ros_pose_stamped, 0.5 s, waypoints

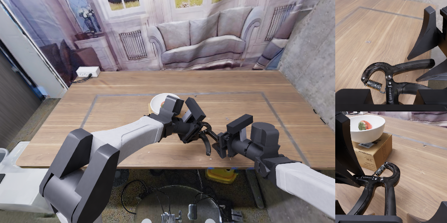R 350 -158 88, 75 47 -47, 52 -85 -2, 56. L 376 -58 101, 26 -78 -56, -95 -33 1, 18. Camera 9 45 645, 69 1 -73, 0 -100 -2
right_pose: {position: {x: 0.3495, y: -0.1580, z: 0.0885}, orientation: {x: -0.825, y: -0.228, z: -0.496, w: 0.146}}
right_gripper: {position: 0.0563}
left_pose: {position: {x: 0.3765, y: -0.0579, z: 0.1010}, orientation: {x: 0.722, y: -0.510, z: 0.377, w: 0.276}}
left_gripper: {position: 0.0180}

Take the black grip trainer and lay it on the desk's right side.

right_pose: {position: {x: 0.3612, y: -0.1535, z: 0.1095}, orientation: {x: -0.821, y: -0.229, z: -0.502, w: 0.145}}
right_gripper: {position: 0.0000}
left_pose: {position: {x: 0.3766, y: -0.0575, z: 0.1011}, orientation: {x: 0.723, y: -0.508, z: 0.380, w: 0.274}}
left_gripper: {position: 0.0000}
